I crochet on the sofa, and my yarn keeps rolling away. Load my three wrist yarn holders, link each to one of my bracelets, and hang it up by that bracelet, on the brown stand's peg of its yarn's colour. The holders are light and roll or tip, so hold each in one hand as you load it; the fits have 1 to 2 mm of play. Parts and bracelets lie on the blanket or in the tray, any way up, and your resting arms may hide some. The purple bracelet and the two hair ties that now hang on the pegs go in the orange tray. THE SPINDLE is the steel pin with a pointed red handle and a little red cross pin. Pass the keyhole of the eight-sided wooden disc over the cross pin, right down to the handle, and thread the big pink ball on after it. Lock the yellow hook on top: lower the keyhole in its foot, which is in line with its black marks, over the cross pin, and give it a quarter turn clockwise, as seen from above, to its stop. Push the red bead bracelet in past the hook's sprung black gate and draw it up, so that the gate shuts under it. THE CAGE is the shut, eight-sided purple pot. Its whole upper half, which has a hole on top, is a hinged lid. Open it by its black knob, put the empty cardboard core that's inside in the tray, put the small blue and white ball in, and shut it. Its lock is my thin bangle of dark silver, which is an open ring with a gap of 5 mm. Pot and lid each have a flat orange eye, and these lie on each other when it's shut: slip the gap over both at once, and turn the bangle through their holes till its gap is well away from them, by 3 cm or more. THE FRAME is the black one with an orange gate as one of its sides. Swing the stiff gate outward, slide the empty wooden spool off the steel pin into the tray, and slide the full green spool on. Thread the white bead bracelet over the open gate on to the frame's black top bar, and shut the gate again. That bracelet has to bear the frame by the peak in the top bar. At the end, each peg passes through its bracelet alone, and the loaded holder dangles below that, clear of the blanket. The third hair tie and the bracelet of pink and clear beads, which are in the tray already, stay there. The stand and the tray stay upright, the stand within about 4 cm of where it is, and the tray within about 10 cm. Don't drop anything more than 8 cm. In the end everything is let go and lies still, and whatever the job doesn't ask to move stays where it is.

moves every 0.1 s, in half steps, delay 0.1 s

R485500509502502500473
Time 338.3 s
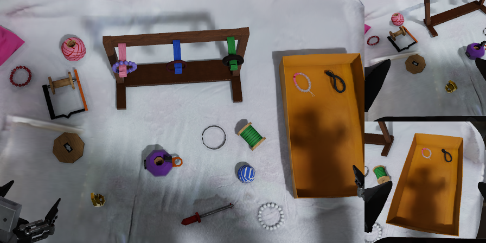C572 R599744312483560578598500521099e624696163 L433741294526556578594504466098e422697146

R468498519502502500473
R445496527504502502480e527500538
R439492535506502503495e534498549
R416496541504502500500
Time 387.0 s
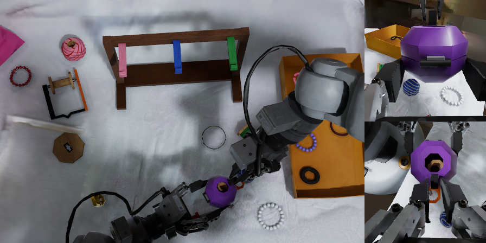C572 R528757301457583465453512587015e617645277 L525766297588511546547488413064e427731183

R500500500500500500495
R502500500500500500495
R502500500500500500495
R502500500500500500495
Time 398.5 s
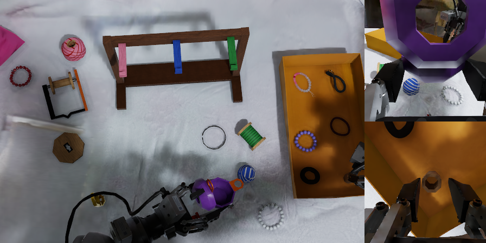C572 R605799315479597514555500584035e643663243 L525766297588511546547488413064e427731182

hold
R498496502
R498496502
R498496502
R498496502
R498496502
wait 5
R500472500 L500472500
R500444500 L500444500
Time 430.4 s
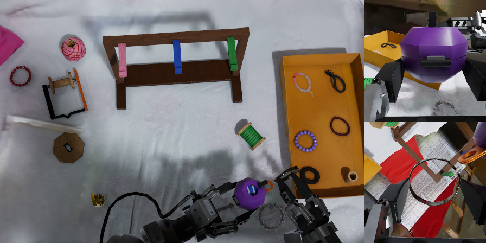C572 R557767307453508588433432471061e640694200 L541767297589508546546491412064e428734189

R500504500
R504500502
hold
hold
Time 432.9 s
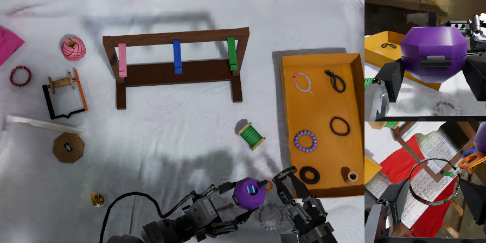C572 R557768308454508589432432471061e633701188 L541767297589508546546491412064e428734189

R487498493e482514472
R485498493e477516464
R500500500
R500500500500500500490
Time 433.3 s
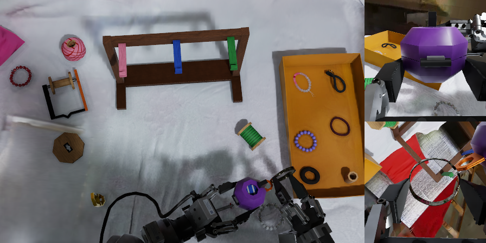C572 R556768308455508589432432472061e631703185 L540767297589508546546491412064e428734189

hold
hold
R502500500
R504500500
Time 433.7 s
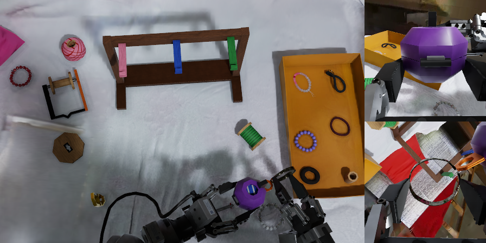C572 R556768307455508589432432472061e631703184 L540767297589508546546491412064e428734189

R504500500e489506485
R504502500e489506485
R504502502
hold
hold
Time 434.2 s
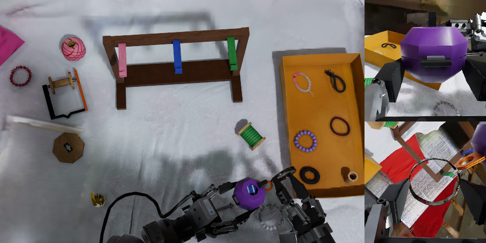C572 R556768307455508589432432472061e630704183 L541767297589508546546491412064e428734189

hold
R498500500
R492498497
R490496495
R487496493e476512470
R485496491e471516463
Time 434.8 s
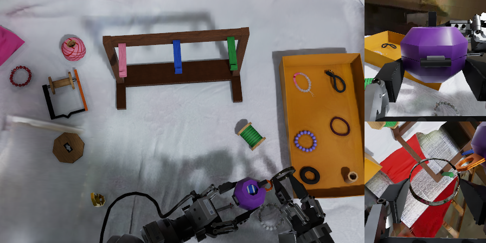C572 R556768308456508589431433472061e629704182 L540767297589508546546491412064e428734189

R500500500500500500490
R500500500500500500490
hold
hold
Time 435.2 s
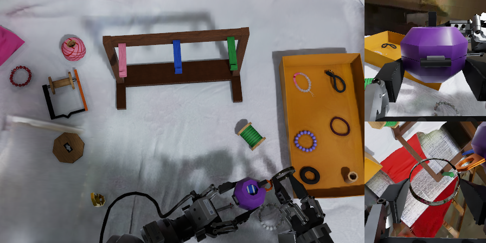C572 R556768308457508590431433473061e626706178 L541767297589508546546491412064e428734189

hold
R502502498
R506502499
R506502499
R504502498e491504489
Re491504489
hold
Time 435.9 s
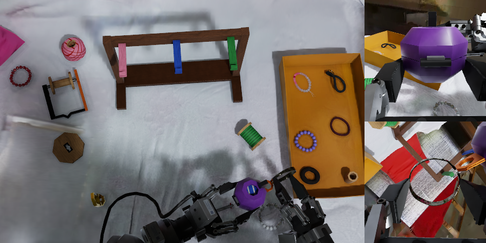C572 R556768307457508590431433473061e625706177 L541767297589508546546491412064e428734189

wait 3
R500502500
R494500497
R488498495e480510480
R488498495e476512476
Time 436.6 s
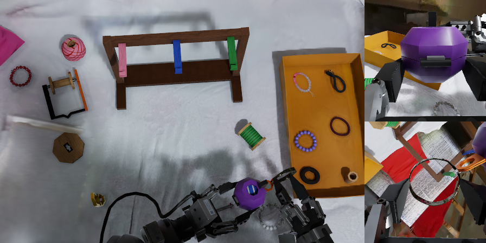C572 R556768307457508590431433473061e624707176 L541767297589508546546491412064e428734189

R487496493
R488494495
R490494497
R494496497
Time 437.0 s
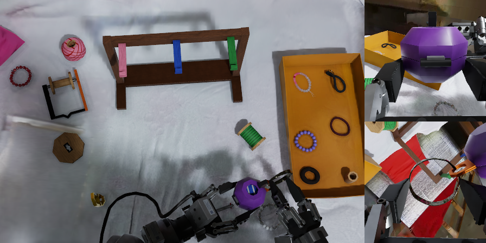C572 R554768306457508590431433473061e621708173 L541767297589508546546491412064e428734189

Re491504491
Re491504491
hold
R498496502
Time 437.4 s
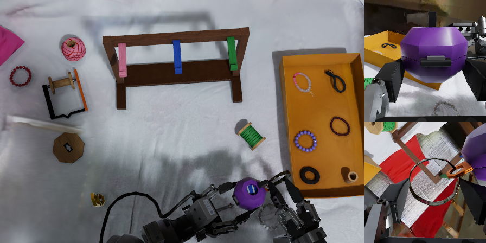C572 R553768305457509590431433473061e620708172 L541767297589508546546491412064e428734189

R498496502
hold
hold
R500484504 L500500500500500500509
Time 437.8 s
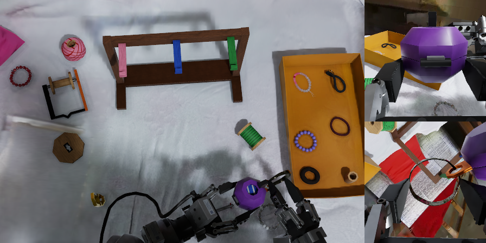C572 R553768305457508590431433473061e620708172 L541767297589508546546491412064e428734189

R497470506
R496462506
R494462503
R492460501
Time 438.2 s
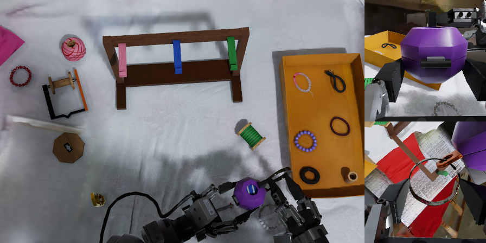C572 R553763306457509590431433473061e622706172 L540767297589508546546491412064e428734189

R490458499e501490486 Le489498509
R484462497e497492484 Le487498509
R482464496
R480464494
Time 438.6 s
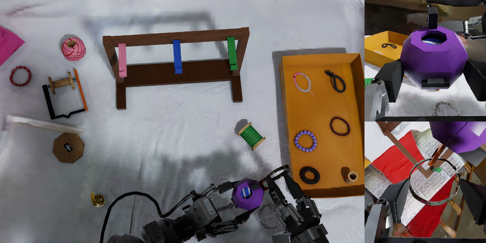C572 R550756306457509590431433473061e622704170 L541767297588508546547491412064e427734190

R479464492
R475468492
R473470492
R469472487
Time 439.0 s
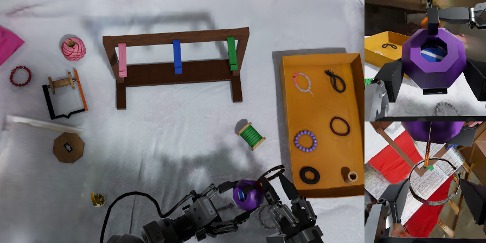C572 R546751304457509590431433473061e622703168 L540767297588508546547491412064e427734190

R467474487
R479482492
R481486492
R479486492
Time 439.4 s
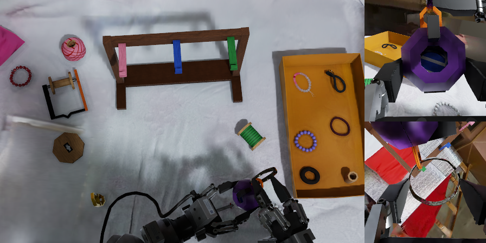C572 R542747302457509590431433473061e622703167 L540767297588508546547491412064e427734190

R477486490
R484490495 Le491498507
R488490495 Le491498507
R486490495
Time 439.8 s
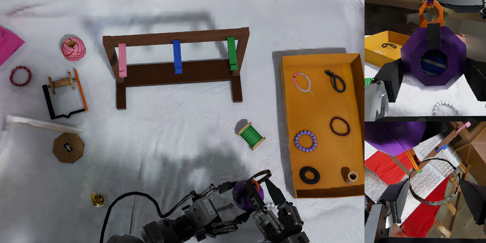C572 R539746301457509590431433473061e620703166 L540767297589508546546491412064e426734191

R484490495e487506489
R484490495
R486490495
R488490497
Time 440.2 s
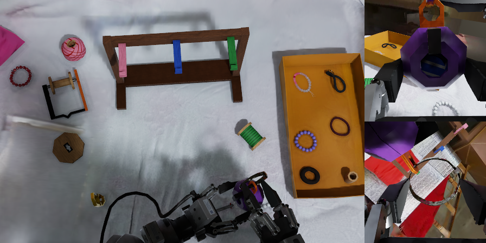C572 R537746299457509590431433474061e619704164 L540767297589508546546491412064e426734191

R492492497
R496492500
R496492500
R496492500
R496492502
R496494502
R498494502
R498494502
R498494502
R498494502
R498494502
R498494502
R498494500
R498494500
R498496500
R498496500
R500496500 L502502500500500500524
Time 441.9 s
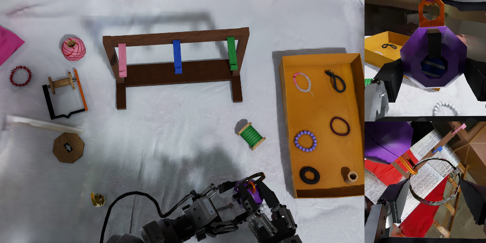C572 R535745299457509590431433473061e618704164 L540767297589508546546491412064e426734191

R500496500 L502502500500500500524
L498500502500500500518
L498500504500500500505
L497500506
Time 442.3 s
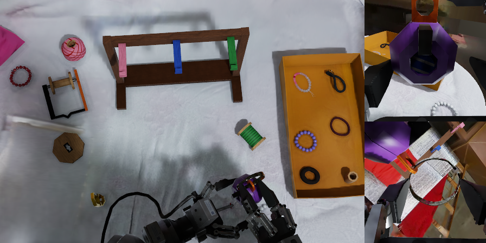C572 R535744299456508590431433473061e618704164 L541767296589508545546491412087e426734191

L496500506
L496500506
L480498496
L465496489
L447494481
L448490479
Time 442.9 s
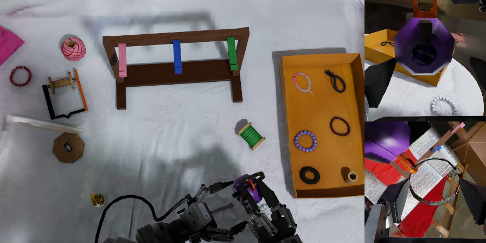C572 R535744299457508590431433473061e618704164 L537767294589508545545491411087e423732189

L453492482
L463490487
L469492491
L475492492
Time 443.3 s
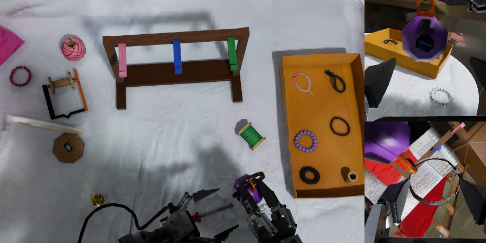C572 R535744299457508590431433473061e618704164 L528766290589508545546491411087e416727185

L478494494
L482494496
L484494499
L484494499
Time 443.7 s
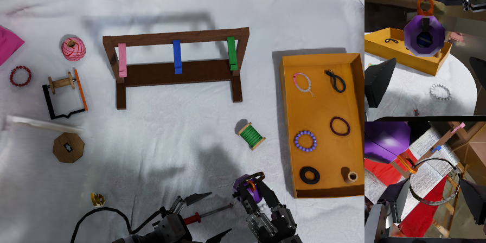C572 R535744299457508590431433473061e618704164 L525766288589508545546491411087e414725184

L484494499
L484494499
L490494501
L494494503
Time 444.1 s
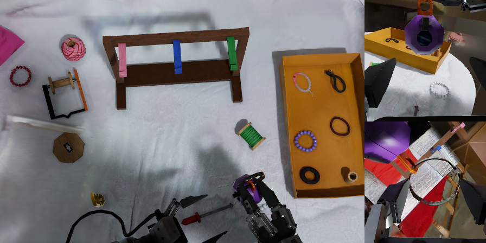C572 R535744299457508590431433473061e618704164 L523766287589508545546491411087e412724182

L496494506
L496496506
L497496506
L497496506
L497496506
L496496506
L496496506
L498496504
L498496504
L498498504
L498498504
L498498504
L498498504
L498498504
L498498504
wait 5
R493500507 L484500501497498506500
R489500515 L468500501495496510500
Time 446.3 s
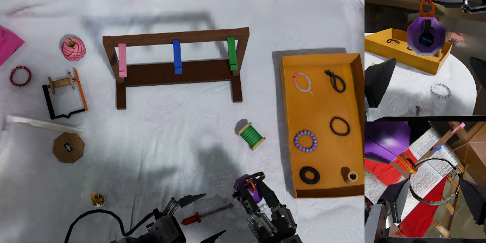C572 R535745299457508590431433473061e618705164 L521765287589509546546491412087e411723182

R480498524498502500490 L454500500495496512500
R475500532496502502490 L448500500493498513500
R464496541496502502490 L426500502488496519500
R460496551496502502490 L411496505486494523500
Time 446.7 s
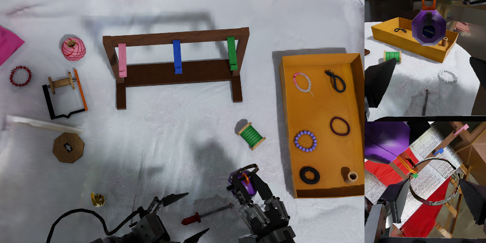C572 R532746304458511590430432476061e614710167 L511766288586519547550491414087e404716181

R451496558496502502490 L409496502488494525500
R448496566496504502490 L416496501488496523500
R446496568496504502490 L424498500488496521500e465448491
R444496568496504502490 L432498502490496519500e473456490
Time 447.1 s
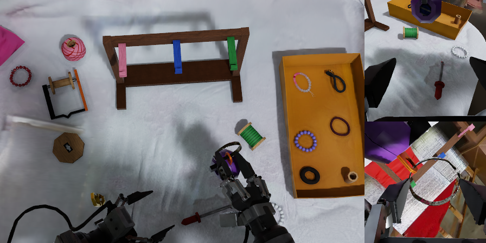C572 R524746315460514591430431480061e606720174 L494766289580536548554492416087e394705180

R444498570496504502490 L450498498491498513500
R444498570494504501490 L460498499493498511500
R446500570494504499490 L480500496497500506500
R446496568496502500490 L496500496
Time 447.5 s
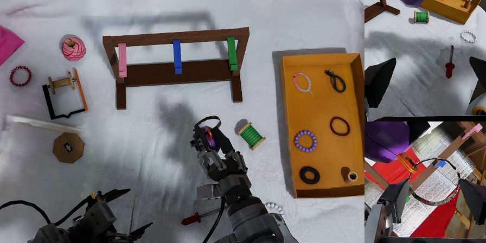C572 R513747330464519591430430487061e593732187 L482766290574548548557493418087e389697179

R449498562496502502490e465524577 L501502494
R455500556496502502490e475518578 L501504494
R460500545496502500490 L500504496
R465500537 L500502496
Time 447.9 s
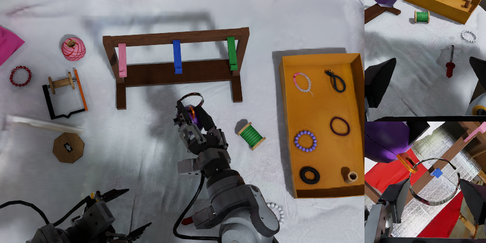C572 R504747342466522591430429491061e585737201 L481766290574548548557493418087e389697179

R474498526e496502548 L500502496
R482500521498500500490e510498547 L500502496
R489498511 L500502496
R490496503 L500502496
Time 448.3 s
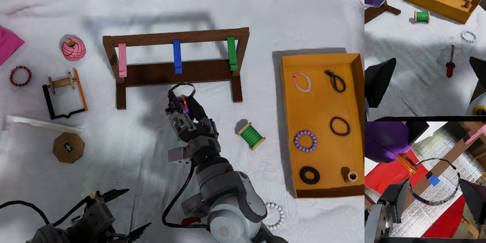C572 R500747347467524591430429493061e583738209 L481766290574548548557493418087e389697179

R494498499 L502502498
R496498500
R496496502
R496496502
R496496502
R496496500
R496496500
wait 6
R499498506500500502490
R499500512498502504490
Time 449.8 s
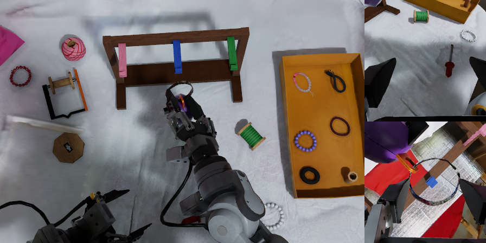C572 R499747347466524591430429492061e583738210 L482766289574548547557493418087e389697179

R502500524497502508490
R503502530497502508490e513496537
R505502541497502506490e518492552
R500502544498502504490
